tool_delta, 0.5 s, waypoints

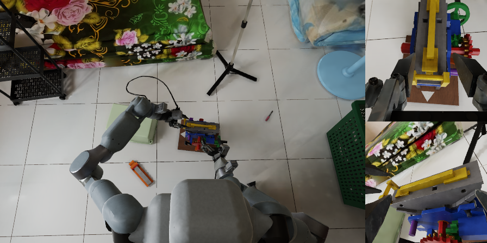R 146 1250 341, -26 32 91, 88 47 8, 100. L 28 1241 415, 74 67 -3, -5 1 -100, 45. Camera 1515, 0 95 32, 100 0 0

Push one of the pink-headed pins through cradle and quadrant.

R500500500500500500501 L401545420553538459523
